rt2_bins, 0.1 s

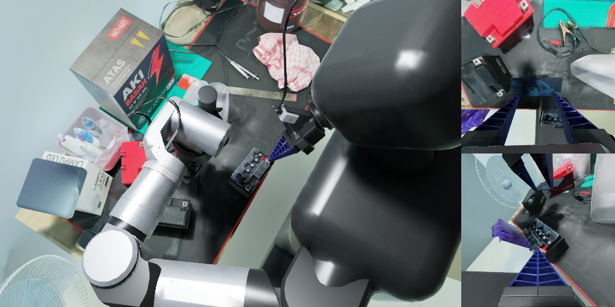R 168 -54 95, 37 81 -46, 65 -57 -50, 0. L 319 61 126, 10 1 -99, 3 -100 -1, 75. Camera 132 225 1010, 14 -25 -96, -86 -51 1

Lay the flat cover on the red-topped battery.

0 128 128 128 128 128 128 255 139 133 128 128 128 131 95
